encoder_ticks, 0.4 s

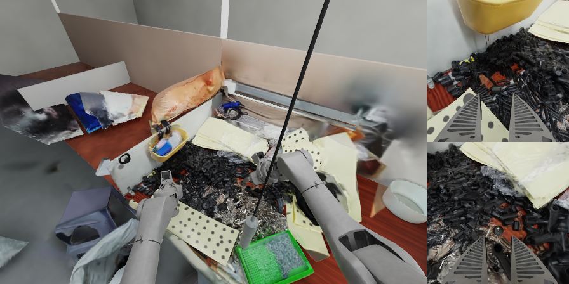R joints -37 -14 -15 -90 6 -68 13, 601 -167 95, 47 17 -87, 34 -94 0, 51. L joints 59 -9 1 -99 -6 46 21, 559 230 76, 65 17 -74, 26 -97 0, 63. Base. Camera 61 27 826, 75 -1 -66, 0 -100 1
1626,1886,1872,1022,2113,1270,2196,51,2717,1945,2054,919,1977,2576,2285,63,0,0,2048

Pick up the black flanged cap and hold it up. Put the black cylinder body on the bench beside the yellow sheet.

1632,1883,1867,1036,2119,1280,2191,44,2710,1945,2055,932,1975,2573,2290,58,0,0,2048
